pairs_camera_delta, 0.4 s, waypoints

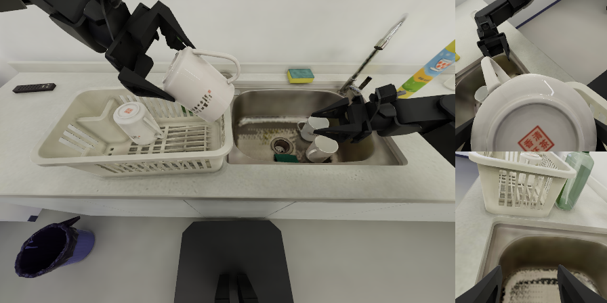R 237 -76 380, -96 2 28, 7 -94 32, 47. L -83 -138 259, 86 48 20, -46 88 -10, 91. Base. Camera 413, 0 -51 -86

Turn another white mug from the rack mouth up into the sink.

R: position x=-50 y=-13 z=-35 rotation rx=+3.6 ry=-10.3 rz=+3.4 grip=+1 | L: position x=+27 y=-16 z=+4 rotation rx=-1.2 ry=+11.0 rz=-10.3 grip=-41 | base forward=+0 left=+0 turn_left=+0.0
